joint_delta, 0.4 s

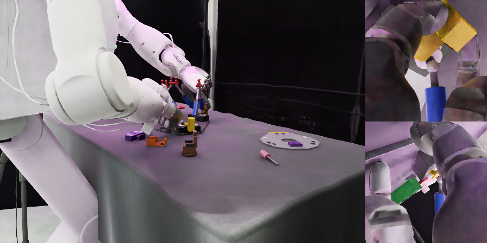R joints 2 -32 50 108 -128 0 -19, 324 -10 15, 7 61 -79, -99 15 2, 31, tips -51 -77 196, -48 -115 195, -27 -78 95, -8 -80 90, 11 -87 79. L joints 95 -12 -46 51 -127 -34 14, 570 32 47, 47 -3 -88, 21 -97 15, 17, tips -47 83 191, -47 110 192, -30 81 94, -8 84 90, 10 90 79. Camera -225 -891 267, 58 78 -22, 80 -60 0

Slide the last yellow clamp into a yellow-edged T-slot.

R500500500500501504497503t500499500i500501500 L507497497519499512497483t500500500i500501500
